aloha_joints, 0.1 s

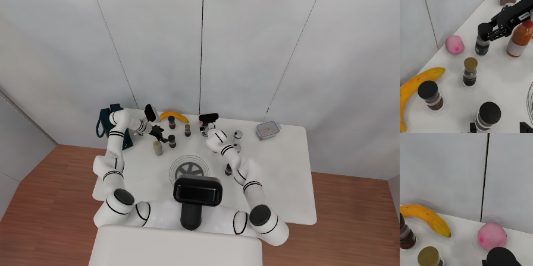R joints 70 120 -105 -31 -159 -40 210, 581 -18 111, 64 18 -75, 27 -96 0, 37. L joints -46 -95 72 49 123 85 -118, 475 205 158, 26 -46 -85, -87 -50 0, 64. Camera -153 -22 1312, 50 3 -87, 9 -100 2
[-0.811, -1.664, 1.262, 0.863, 2.145, 1.483, -2.057, 1.00, 1.230, 2.097, -1.835, -0.548, -2.771, -0.692, 3.660, 0.57]

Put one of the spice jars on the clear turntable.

[-0.811, -1.664, 1.262, 0.863, 2.145, 1.483, -2.057, 1.00, 1.213, 2.046, -1.830, -0.705, -2.767, -0.834, 3.678, 0.00]
